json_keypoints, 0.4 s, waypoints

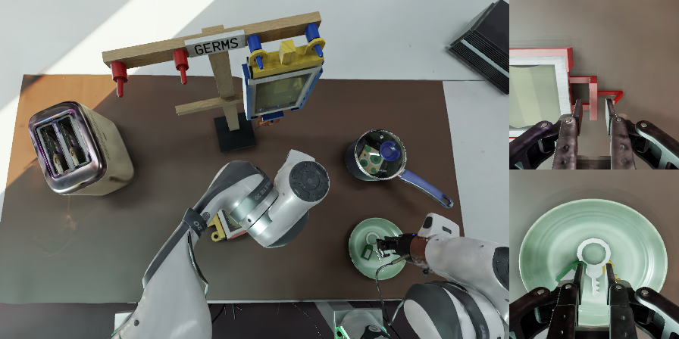R 347 -417 75, -5 0 -100, 30 -95 -2, 24. L 505 -88 74, 0 1 -100, 38 -92 -1, 30. Camera 470 4 763, 15 -2 -99, 0 -100 2
{"right": {"points": [352.9, -416.9, 195.1, 340.8, -395.5, 75.6, 354.1, -437.6, 74.8]}, "left": {"points": [505.6, -90.0, 194.2, 514.9, -111.6, 73.9, 495.9, -65.4, 74.5]}}

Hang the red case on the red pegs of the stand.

{"right": {"points": [353.1, -416.5, 195.1, 340.5, -395.6, 75.5, 354.0, -437.6, 74.9]}, "left": {"points": [506.1, -89.4, 164.8, 516.0, -112.1, 44.7, 496.3, -65.9, 44.9]}}
